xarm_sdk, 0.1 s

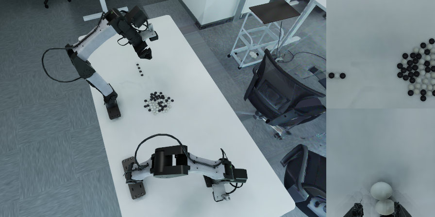R 360 -390 25, 3 -1 -100, -99 16 -3, 26. L 274 282 316, 46 2 -89, 1 -100 -2, 94. Camera 88 -423 994, 18 46 -87, 93 -37 0
right.set_servo_cartesian([360.4, -390.3, 25.3, -178.4, -0.2, -99.5])
right.set_gripper_position(233)
left.set_servo_cartesian([274.5, 282.0, 316.1, -178.8, -27.2, -0.2])
left.set_gripper_position(850)

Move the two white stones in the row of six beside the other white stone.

right.set_servo_cartesian([356.2, -389.7, 13.0, -180.7, 0.3, -99.5])
left.set_servo_cartesian([274.4, 281.9, 316.3, -178.8, -27.2, -0.1])
